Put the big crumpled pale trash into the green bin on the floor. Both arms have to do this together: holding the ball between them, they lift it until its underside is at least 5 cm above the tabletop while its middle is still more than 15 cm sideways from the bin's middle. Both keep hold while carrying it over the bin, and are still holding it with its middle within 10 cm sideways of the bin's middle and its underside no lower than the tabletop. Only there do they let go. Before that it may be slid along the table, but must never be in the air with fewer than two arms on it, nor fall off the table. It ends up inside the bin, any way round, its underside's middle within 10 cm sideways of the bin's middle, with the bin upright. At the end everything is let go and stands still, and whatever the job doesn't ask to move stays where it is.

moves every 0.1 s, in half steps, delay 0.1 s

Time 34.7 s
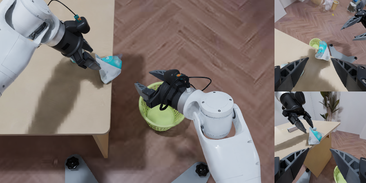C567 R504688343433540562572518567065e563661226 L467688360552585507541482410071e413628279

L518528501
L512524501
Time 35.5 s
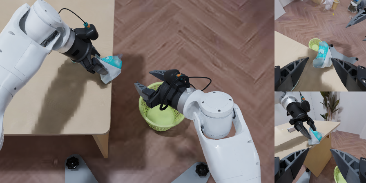C567 R504688343433540562572518567065e563661226 L470695360552585507541482411070e416629281

L508506502
L504502500500500500460
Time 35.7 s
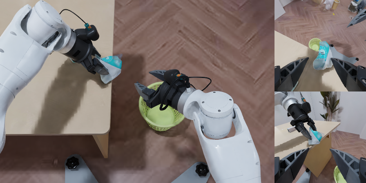C567 R504688343433540562572518567065e563661226 L471696360552585507541482411064e416629281

L502500500500500500460
L502500500500500500460
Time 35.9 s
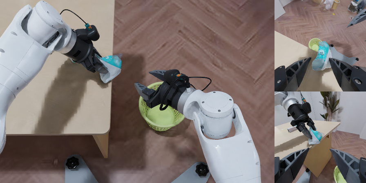C567 R504688343433540562572518567065e563661226 L471696360552585507541482411037e416629281

L502500500500500500462
L502500500500500500465
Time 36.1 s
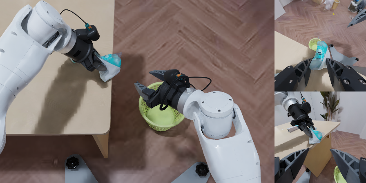C567 R504688343433540562572518567065e563661226 L471696360552585507541482411035e416629281

L502500500500500500466
L502500500500500500466
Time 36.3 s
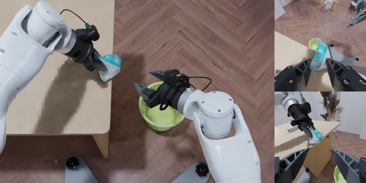C567 R504688343433540562572518567065e563661226 L471696360552585507541482411035e416629281

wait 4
R488500497496490498500 L496502492500508500490
R476500495492480496500 L489504483500516500490
R464494500488472493500 L479506473500524502490
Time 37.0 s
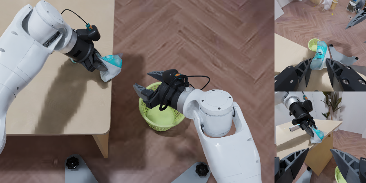C567 R501688342429543555567520571065e564660230 L472695359553585504535482408034e416629281

R454494498485466491500 L470506468500528502490
R450490501485464491500 L468506466500528502490
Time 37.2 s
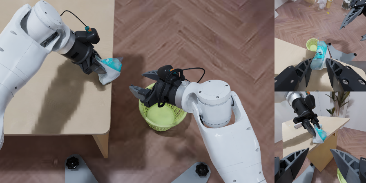C567 R495688340423550540556523580065e566658240 L469695355553584497522483404033e415628281

R452494501485464491500 L468508464498528504490
R454494502485462491500 L470508464498530504490
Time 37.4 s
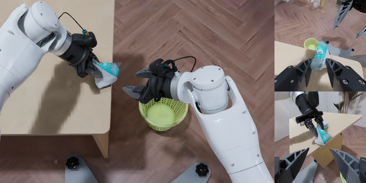C567 R491687340420553529548526584065e567655247 L468695352553585493515483403033e414627281

R456498500483462491500 L470508464500530502490
R462500502486468493500 L470508468500526502490e482478503
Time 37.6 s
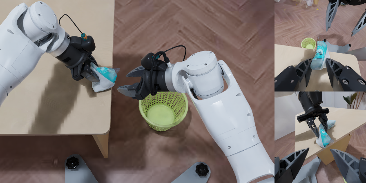C567 R485687339419557511534531589065e566650258 L466695348552584486501483401033e413625282

R466502504488472493500 L472508469498524504490e484476505
R478504503492480494500 L475508477498518506490
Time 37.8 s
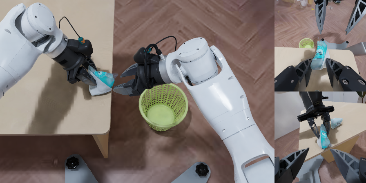C567 R483688339419559503528534590065e564647264 L465695345550585483495483402033e412624282

R484500503496486496500 L481506483498510504490
R492502500498492498500 L485506491
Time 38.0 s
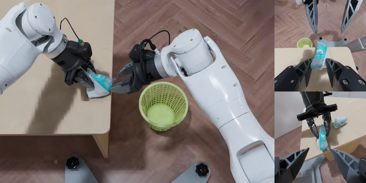C567 R482688339420560497524536590065e562644268 L464695344549585480491483402033e412623282

R494500502 L488506495
L490506497
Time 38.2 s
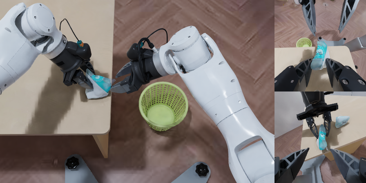C567 R482688340420560497523536590065e562644269 L464695344549585480491483402033e412623282

L490506497
L490506497
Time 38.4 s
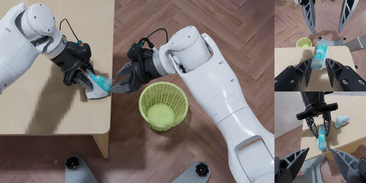C567 R481688340420560497523536591065e562644269 L463695344549585480490483402033e412623282

L490506497
L492506498
L492506498
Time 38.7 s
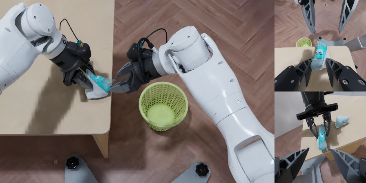C567 R481688340420560497523536591065e561644269 L463695344549585480490482402033e412623282

L492506498
L492504498
L492504498
R482514505500506500500 L492506498
R468528508500512500500 L492506498
R464532502498512500500 L492504498
